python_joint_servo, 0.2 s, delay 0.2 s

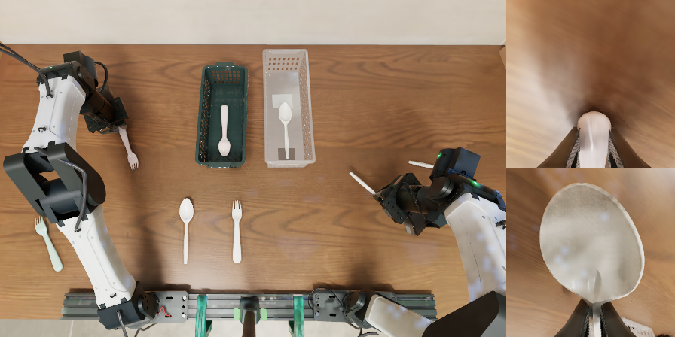R joints -24 89 53 -49 -18 111, 262 -322 70, 21 24 -95, -69 73 3, 9. L joints 14 147 129 -72 1 -10, 474 378 13, -1 0 -100, 43 -90 0, 21. Camera 147 -6 750, 27 0 -96, 0 -100 0
right.servo_j([-0.423, 1.560, 0.921, -0.855, -0.319, 1.945])
right.gripper.move(0.009)
left.servo_j([0.247, 2.561, 2.250, -1.262, 0.010, -0.180])
left.gripper.move(0.021)

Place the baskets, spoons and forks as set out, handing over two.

right.servo_j([-0.309, 1.532, 0.903, -0.926, -0.357, 1.712])
right.gripper.move(0.000)
left.servo_j([0.245, 2.540, 2.301, -1.329, 0.010, -0.165])
left.gripper.move(0.000)
